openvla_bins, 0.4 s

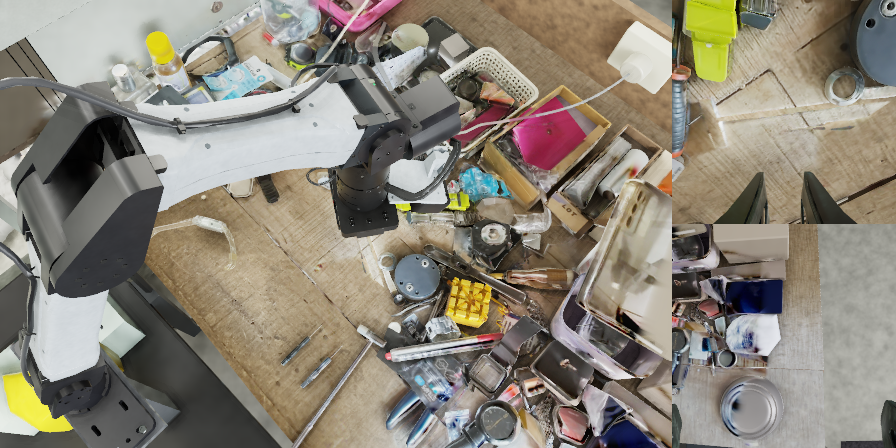R 303 289 361, 32 3 95, 71 66 -26, 98. L 31 -8 750, 2 37 93, 17 91 -37, 19. Camera 759, 0 -38 -92

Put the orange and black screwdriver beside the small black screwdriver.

128 128 128 128 128 128 255 137 109 136 128 136 148 53
